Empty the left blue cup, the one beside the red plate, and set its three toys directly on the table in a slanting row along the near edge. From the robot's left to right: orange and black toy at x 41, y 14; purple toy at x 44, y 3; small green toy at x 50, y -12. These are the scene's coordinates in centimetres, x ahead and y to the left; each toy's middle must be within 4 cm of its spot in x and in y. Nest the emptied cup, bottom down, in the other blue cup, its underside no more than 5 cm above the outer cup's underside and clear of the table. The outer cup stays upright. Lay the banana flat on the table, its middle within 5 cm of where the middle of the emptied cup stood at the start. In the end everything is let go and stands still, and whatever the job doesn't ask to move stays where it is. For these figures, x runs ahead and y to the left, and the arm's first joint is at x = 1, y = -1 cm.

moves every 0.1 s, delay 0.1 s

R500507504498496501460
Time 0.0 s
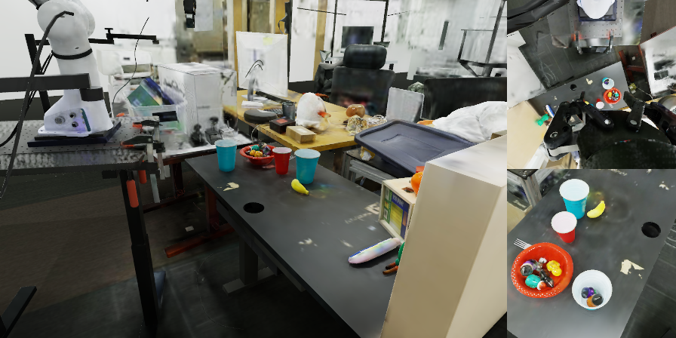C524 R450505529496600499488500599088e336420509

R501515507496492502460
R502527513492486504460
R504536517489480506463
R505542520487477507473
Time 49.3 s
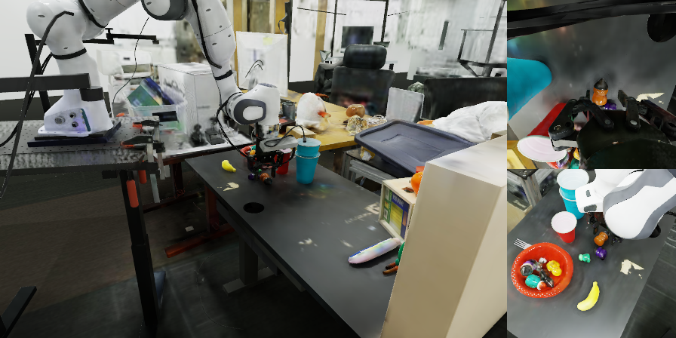C524 R511635526499600502409500459067e441481504

R506510500498502499460
R504508501499502499460
R503504500500501500460
R502501499500500500460
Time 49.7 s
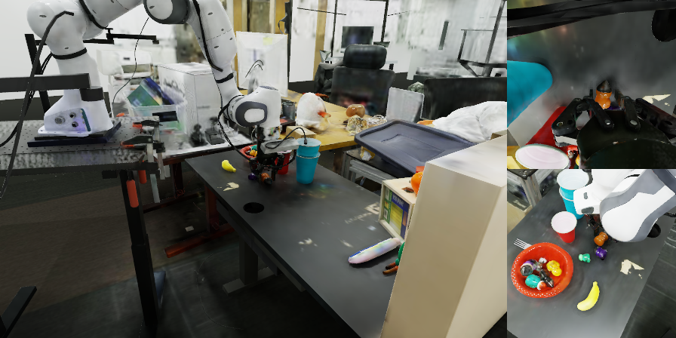C524 R513638526500600500408500460044e442483506

R501499498500500500460
R499498499500500500465
R498498499500500501465
R497498500500500501465
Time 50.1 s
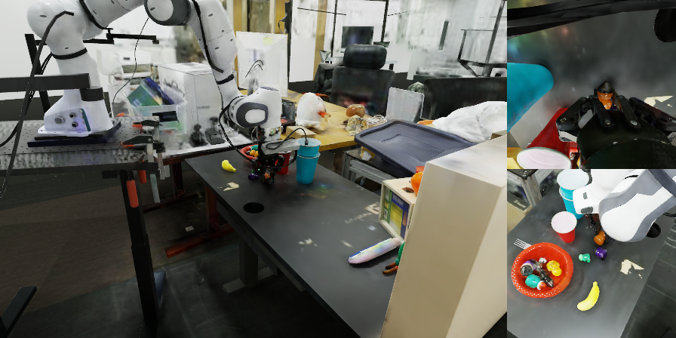C524 R514638526500600500408500460035e442484506

R497498500
R497498500
R497498500
R497498500
R497498500
R497498500
R498498500
R498498500
R498498500
R498498500
R499498501
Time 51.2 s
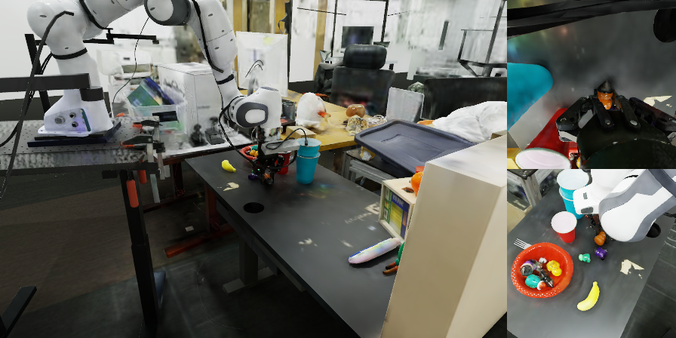C524 R513638526500600500408500460035e442484506

R499498501
hold
hold
hold
hold
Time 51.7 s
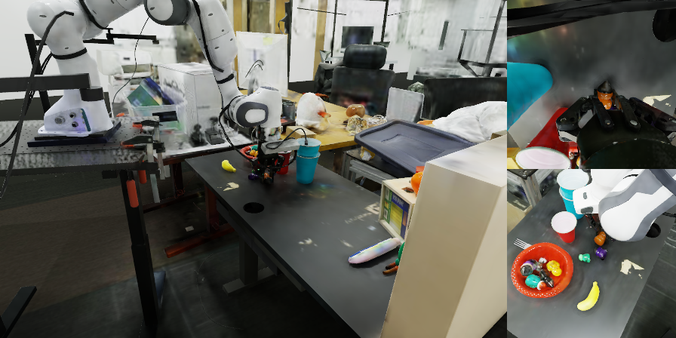C524 R513638526500600500408500461035e442484506

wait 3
R500494500
R499487500
R497474500
R494463500
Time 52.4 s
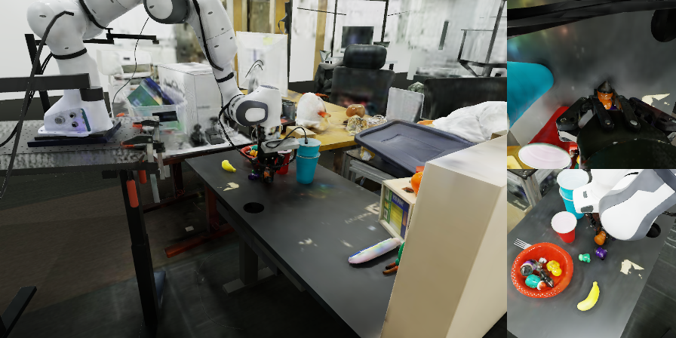C524 R513636526500600500408500461035e441482505

R485455505
R477451510
R467460518
R460471524
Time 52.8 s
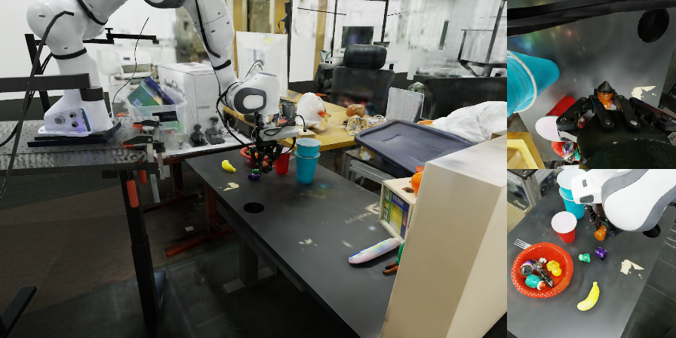C524 R509623529500600501408500460035e438471506

R459481525
R460489527
R462494528
R464496527
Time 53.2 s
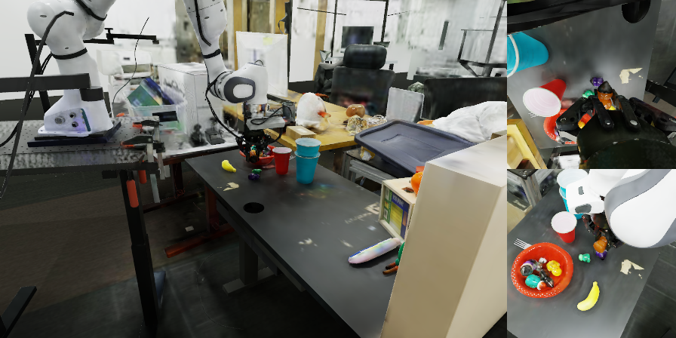C524 R498619537497600501408497460035e435463509

R477497517498500497490
R478497517498500497490
R478496518499500497490
R474496522499499496490
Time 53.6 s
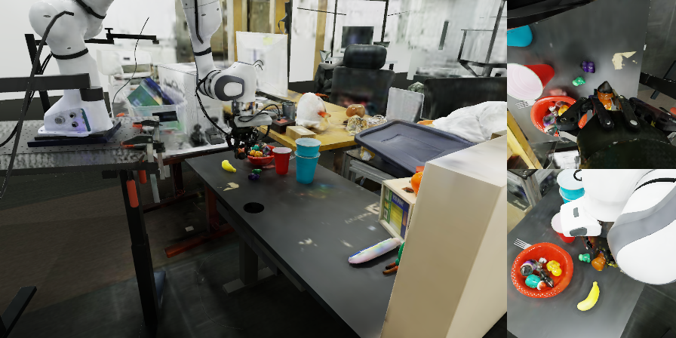C524 R487619544495600501408496461035e434459514

R482497517499499496490
R480496519499499496490
R479496521499500496490
R474496525499500496490
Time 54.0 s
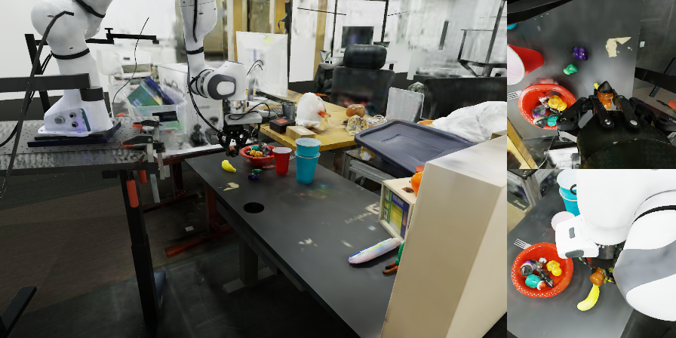C524 R478619550495600501408496461035e432456519

R482496519499500496490
R481497520499499496490
R480498522500499496490
R477499524500499496490
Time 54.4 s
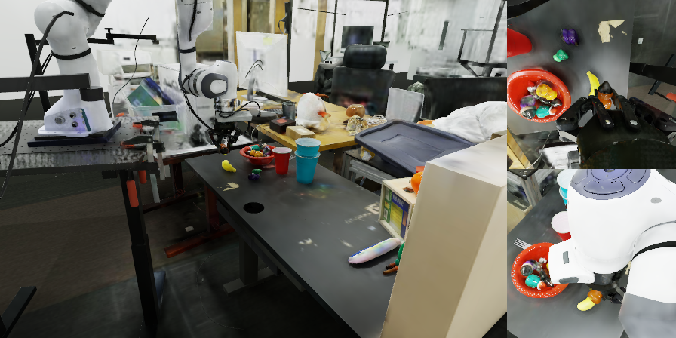C524 R469619557495600500408495461035e431454525

R474505527500499497490
R473509528500499497490
R479510524500499496490
R484518521500500496490
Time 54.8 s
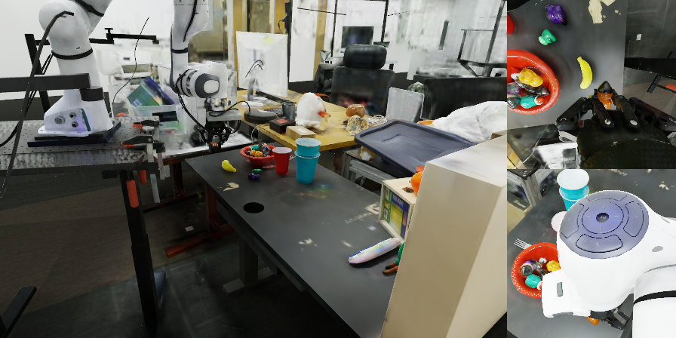C524 R457621565494600499408495461035e429454534

R489525517501500496490
R493529515501499497490
R498531511502499497490
R504530509502499497490
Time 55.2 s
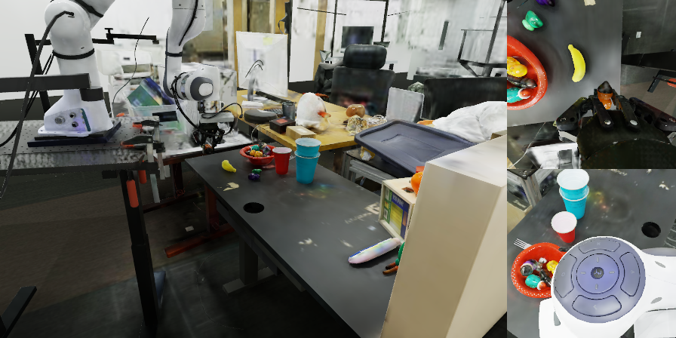C524 R452625569495600499408495461035e428456541

R510528508502499497490
R512525508501499497490
R512523508501499497490
R512518508501499497490
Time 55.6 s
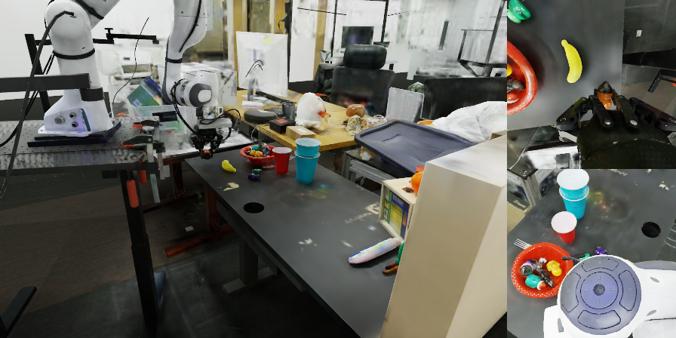C524 R450631569494600498408494461035e429461544

R511517508502499497490
R511517508502499497490
R511518507502499497490
R511518507502499497490
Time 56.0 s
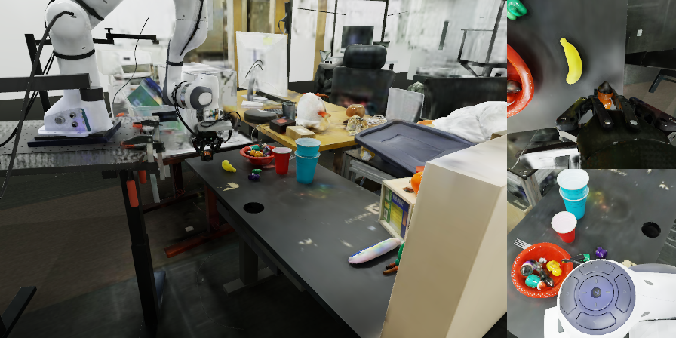C524 R450632569494600499408494461035e430464545

R511516507501499496490
R511513507501499496490
R511511507501499497490
R510509508502499497490
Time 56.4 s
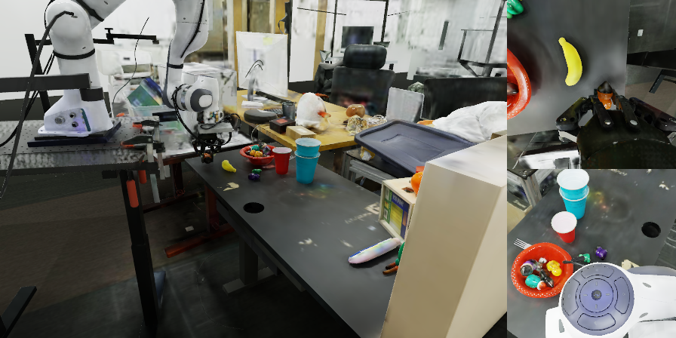C524 R451634569495600498408494461035e431466546

R511509507502499497490
R508509506501499497490
R505507503
R502504502
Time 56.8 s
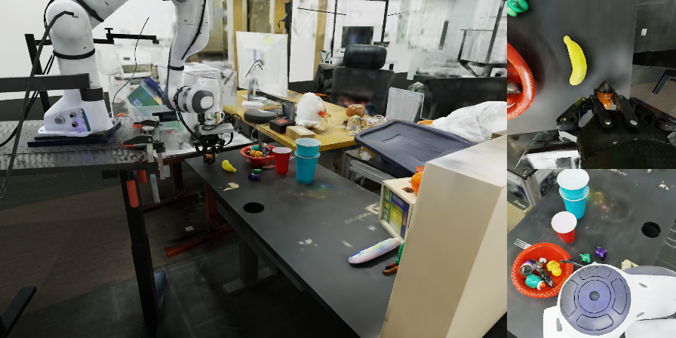C524 R453636570497600500408497461035e431467547

R501501501
hold
R501498499
R500498499
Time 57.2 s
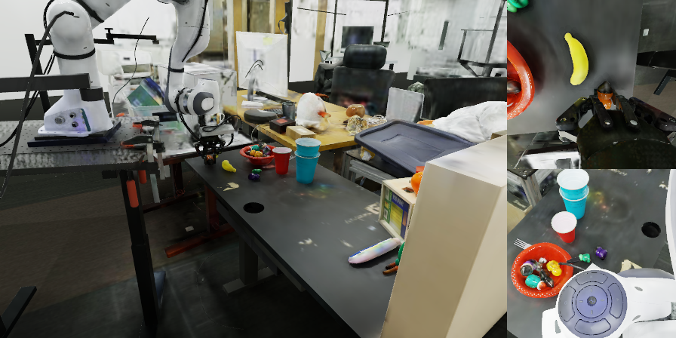C524 R453637571498600500408498460035e431469549

R499498499
R499498500
R499498500
R499498500
R499498500
R499498500
R499498500
R499498500
R499498500
R499498500
R499498500
R499498499
R499498499
R499498499
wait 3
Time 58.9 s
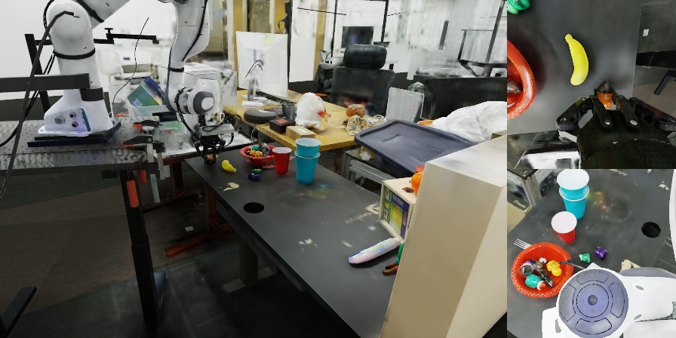C524 R453637571498600500408498460035e431468548

hold
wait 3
R499500501500500501525
R500500501500500501525
R500500500500500500525
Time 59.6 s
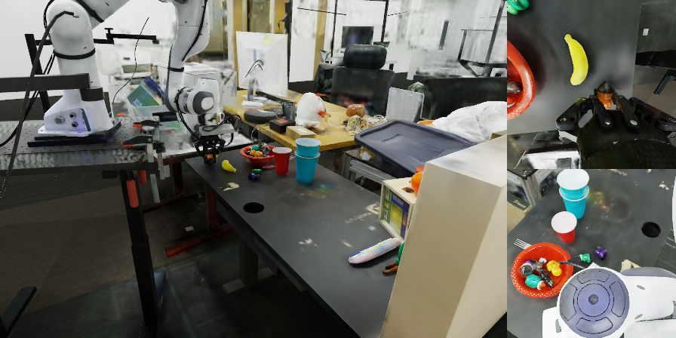C524 R453637571498600500408498461039e431468548

R501500498500499500518
R500494498499499500508
R500487498
R499474497
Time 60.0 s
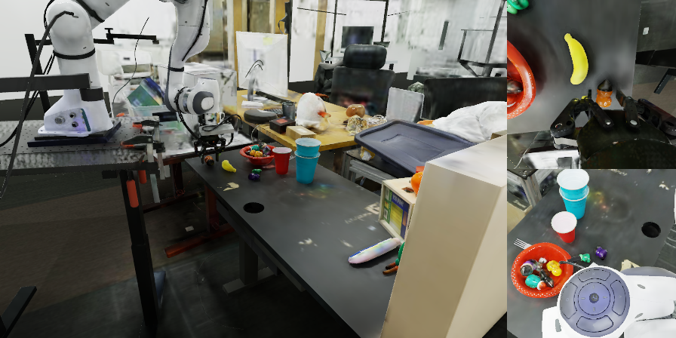C524 R453636571498600500408498461060e431467547

R498463496
R504453490499499500508
R509447484500499500508
R524455473500499500506
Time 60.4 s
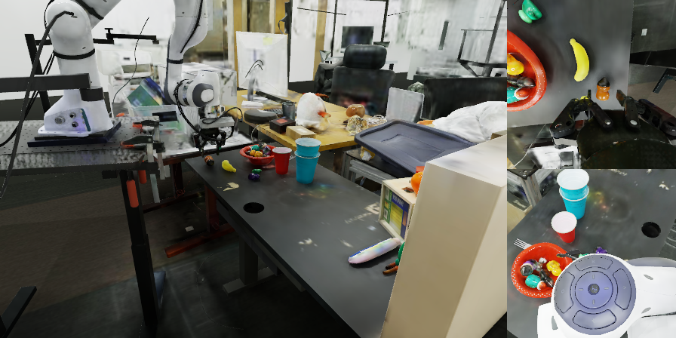C524 R454627571498600500408498461065e429460543

R535464464
R546480457
R552493456
R557502458500499500500
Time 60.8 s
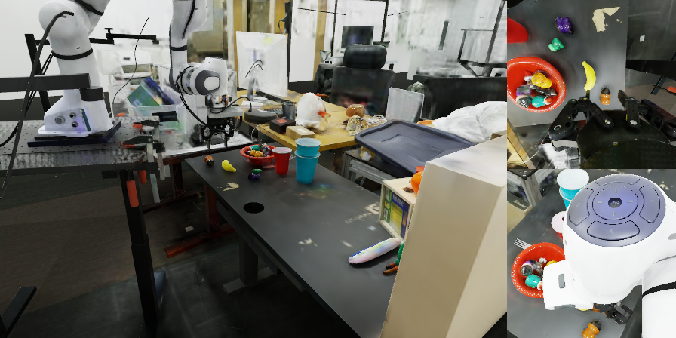C524 R465616560498600500408498462068e428451530

R560507462
R562511466501499499500
R562515468
R560519470
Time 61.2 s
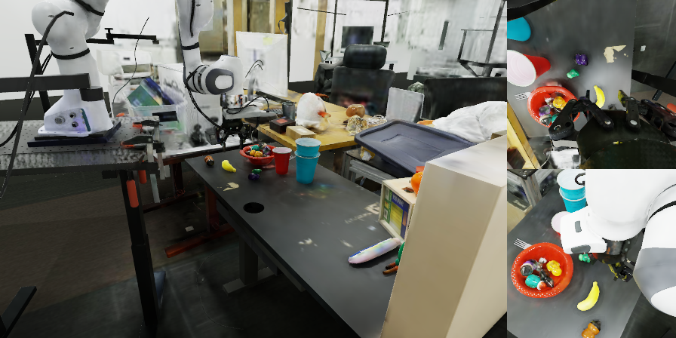C524 R482614545500600499408500461068e430453517

R558522472
R547525482
R537528490
R522526500
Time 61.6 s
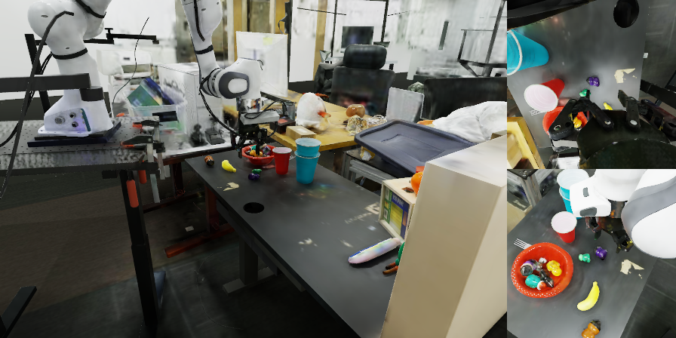C524 R497616533501600498408500461068e433458509

R513522507
R507517510
R505513510
R504511508
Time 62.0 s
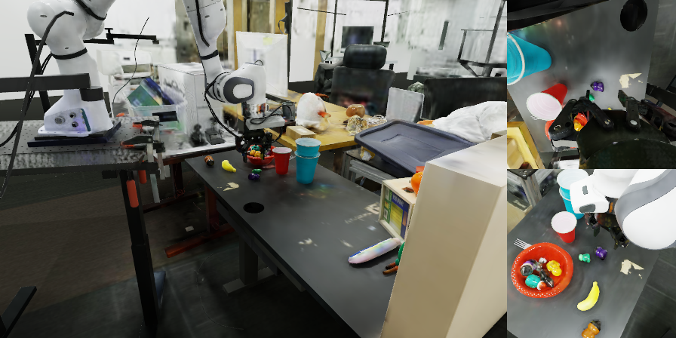C524 R501619532501600499408500461068e435463508

R503510507
R503510506
R502508504
R501505502
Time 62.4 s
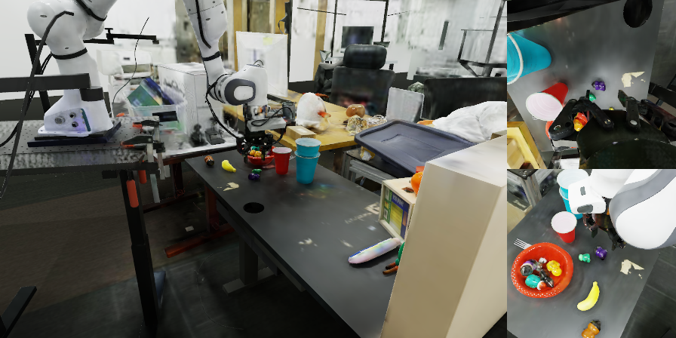C524 R501621534500600501408500461068e436465508

R501502501
hold
R500498499
R499498499
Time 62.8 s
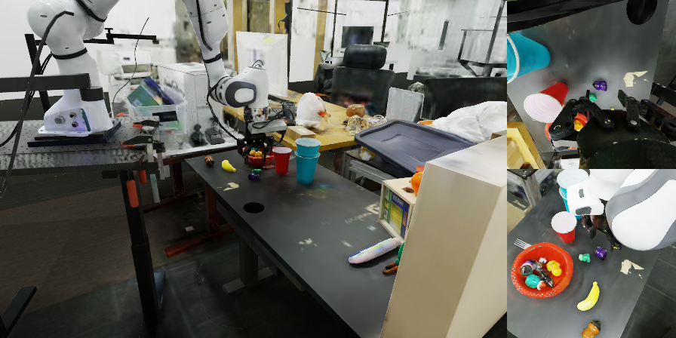C524 R502622534499600501408500461068e437466508

R499498498
R499498498
R499498498
R499498498
R499498498
R499498498
R499498498
R499498499
R499498500
R499498500
R498498500
R498499500
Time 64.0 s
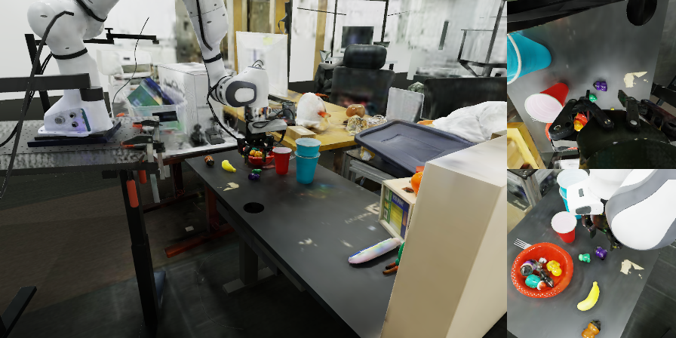C524 R502622534500600500408500461068e437466508

R498499500
R498499500
hold
hold
hold
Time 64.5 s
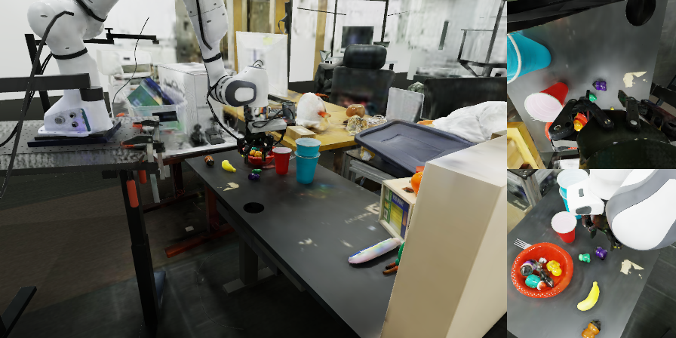C524 R502622534499600500408500460068e437465508

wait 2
R501508500500497499506
R502515500500494499506
R503525500500492499500
R505532502501492499500
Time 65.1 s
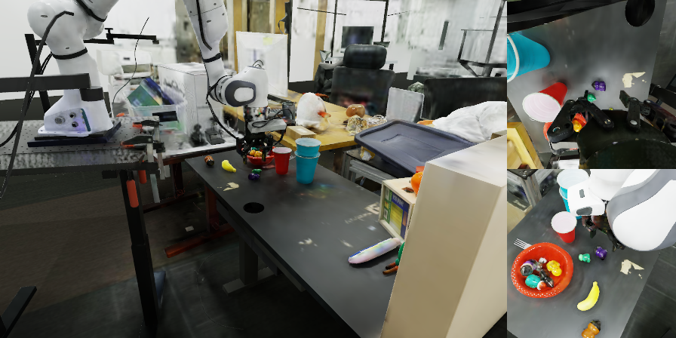C524 R501622534499600500409499459074e437466509

R507534502501493499500
R511534503501494498500
R512532503501495497500
R513528503501496497500
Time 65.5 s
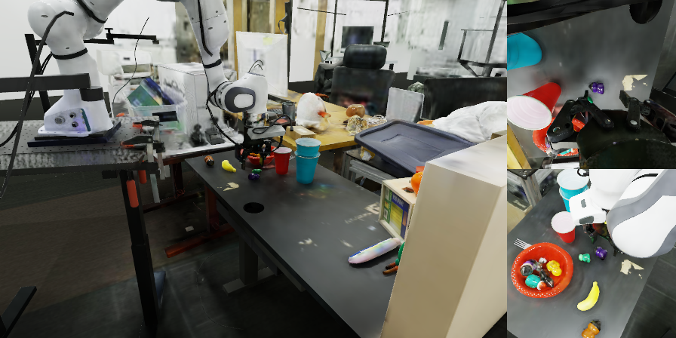C524 R499628533497600499411497455074e438470509

R513526504501497496500
R512522504502497496500
R512521503502497496500
R511521503501497497500
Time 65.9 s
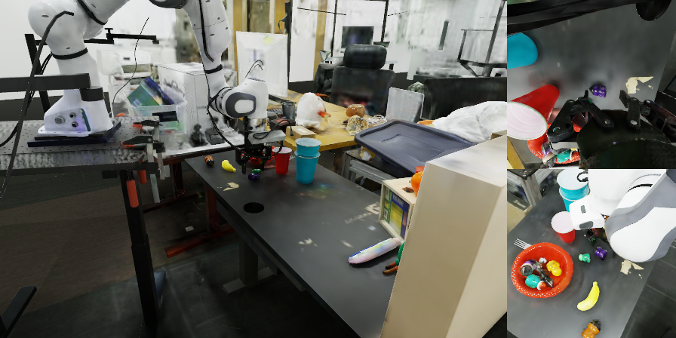C524 R500632533497600499411497455074e440474509

R511522503501497497500
R511519503501497497500
R510517503501497497500
R510514503501497497500
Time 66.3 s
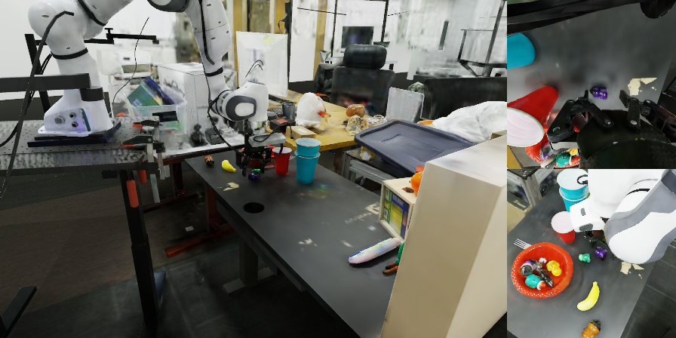C524 R500635533497600499411497455074e440476510

R510513503501497497500
R510512503501497497500
R509512503501497497500
R507511503501498497460
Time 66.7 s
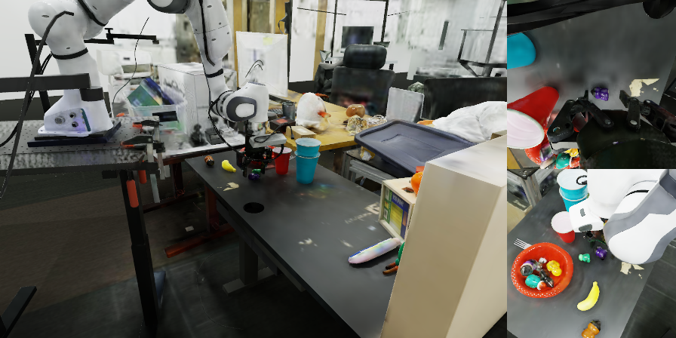C524 R501635534498600499411498454074e441477510

R505509502501499498460
R503505501501499499460
R502501500501500499460
R501498500500500500460
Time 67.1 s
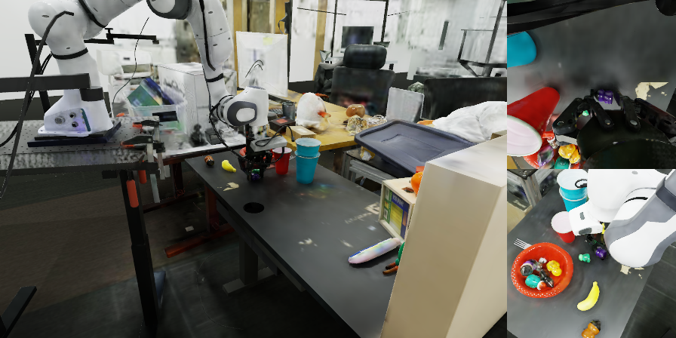C524 R502638534500600500412500452048e441480510

R500497500500500500460
R499498499500500500460
R498498499500500500460
R498498499
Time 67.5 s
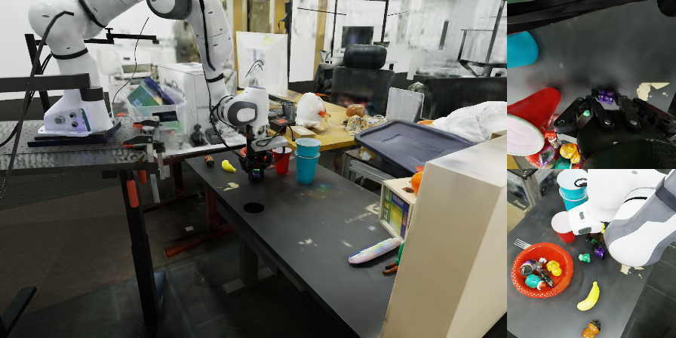C524 R503639534500600500412501452046e441480509

R498498499
R498498499
R498498499
R498498500
R498498500
R498498500
R498498500
R498498500
R499498499
R499498499
R500498499
R500498500
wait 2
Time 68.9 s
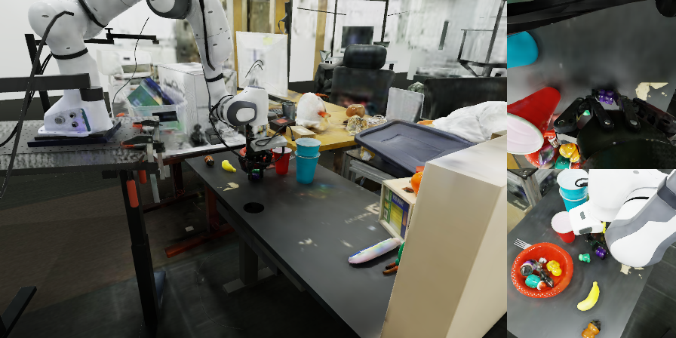C524 R503638534500600500412501452046e441480509

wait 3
R499494500
R499487500500501500490
R497474500500502500490
R495463500500504501490
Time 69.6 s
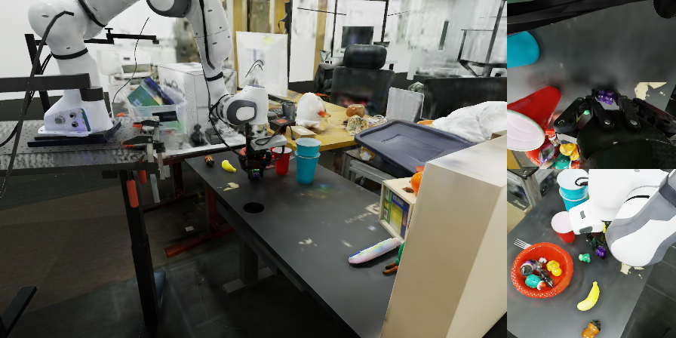C524 R503636534501600500412501452046e440476509

R485455502500507501490
R475451504500511502490
R462458507500515502490
R453467509501518502490
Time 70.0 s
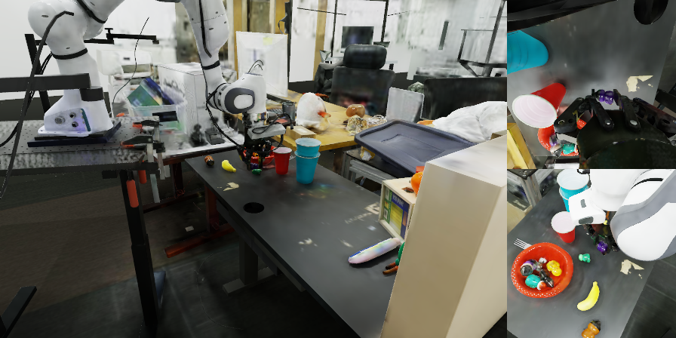C524 R500626534502600500409501458046e438468509

R454477510501517502490
R453487510501519501490
R453493510500520500490
R459496509500519500490
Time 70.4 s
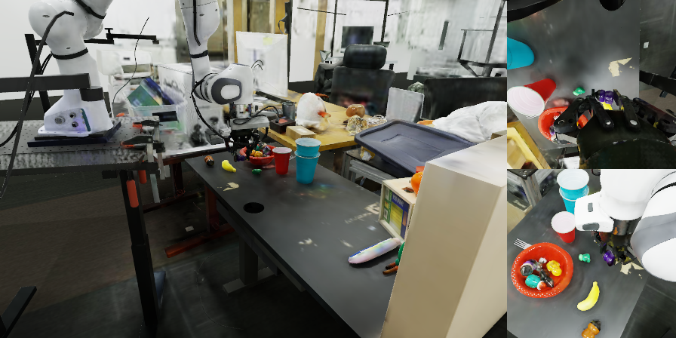C524 R487620537500600501404500473046e434458512

R460503510499519500490
R461508510499520500490
R469509508499517500490
R475517507499515500490
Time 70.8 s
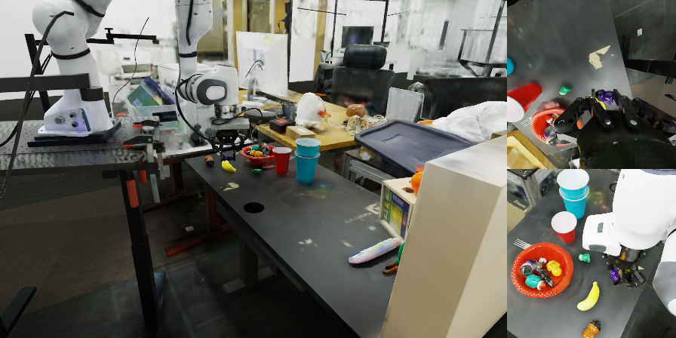C524 R474621540500600501400500491046e432456519

R484522505500512499490
R490526503500510499490
R495530502500508499490
R499530502499506499490
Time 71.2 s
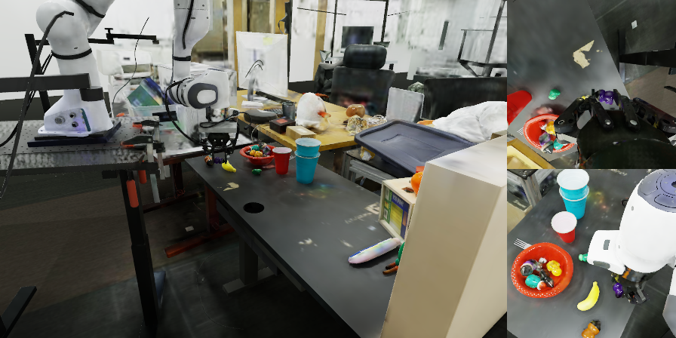C524 R466625541500600501400500502046e433458525

R503527502499504499490
R507524502499503499490
R510522502499503499490
R511521502
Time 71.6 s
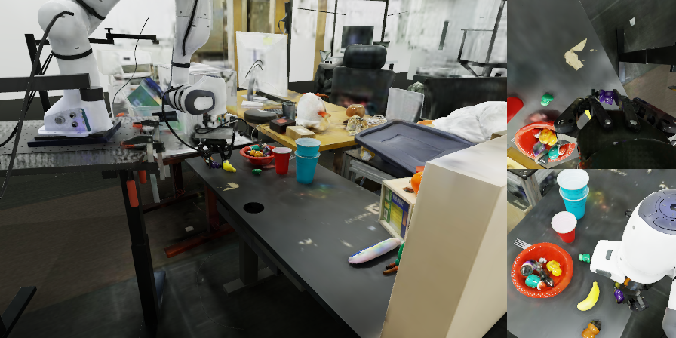C524 R464631541499600501400499505046e435462528

R511521502
R510521502
R510519502
R509516502
